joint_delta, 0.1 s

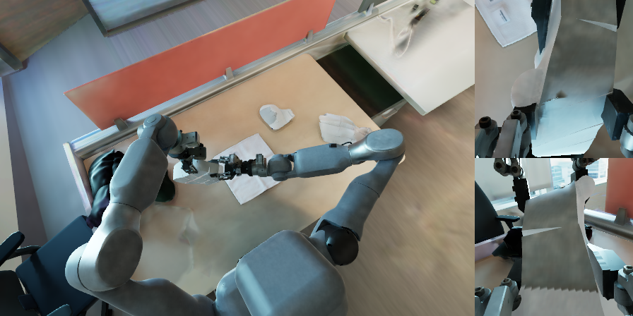R joints -127 -24 72 125 82 18 3, 465 -9 269, 55 82 -16, 83 -55 0, 47. L joints 104 80 -72 -78 -70 5 72, 482 19 285, -10 -19 -98, -89 46 0, 46. Camera 114 52 1155, 34 -20 -92, -51 -86 0

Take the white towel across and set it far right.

R500499501502500500499456 L500500500500500500500463
